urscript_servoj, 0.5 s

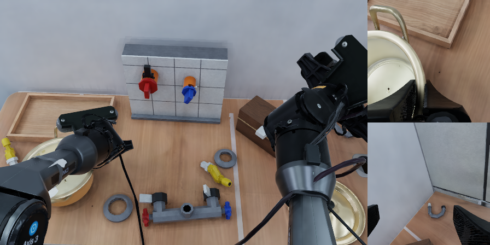R joints -9 58 -51 -59 41 87, 287 -301 314, 70 -62 -36, -72 -62 -32, 92. L joints -13 79 -33 44 38 -68, 272 198 76, 40 36 -84, 45 -88 -16, 13. Camera -133 -41 702, 64 4 -77, 6 -100 0
servoj([-0.1548, 1.0184, -0.8927, -1.0225, 0.7211, 1.5183]) # right
rq_move(0) # right
servoj([-0.2348, 1.3711, -0.5846, 0.7698, 0.6695, -1.1945]) # left
rq_move(220) # left

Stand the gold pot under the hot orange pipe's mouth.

servoj([-0.2406, 1.3295, -0.6229, 0.7255, 0.7366, -1.1297]) # left
rq_move(255) # left
